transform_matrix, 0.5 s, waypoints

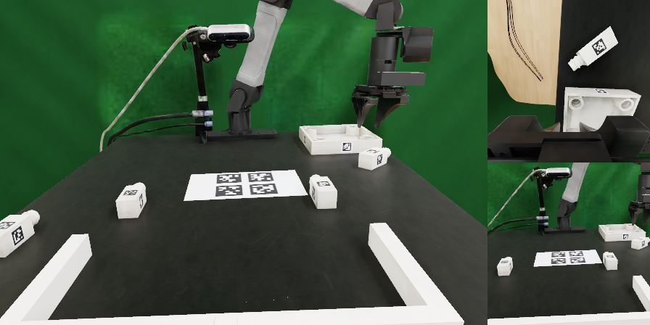R 126 309 56, 5 -4 -100, 6 -100 4, 40. Camera 982 -15 251, -95 2 -31, 3 100 -3
matrix: 0.997 0.056 0.054 0.126 0.058 -0.997 -0.042 0.309 0.051 0.045 -0.998 0.056; gripper: 0.040

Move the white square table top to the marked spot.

matrix: 0.751 0.598 0.279 0.151 0.561 -0.801 0.207 0.290 0.347 0.001 -0.938 0.074; gripper: 0.041
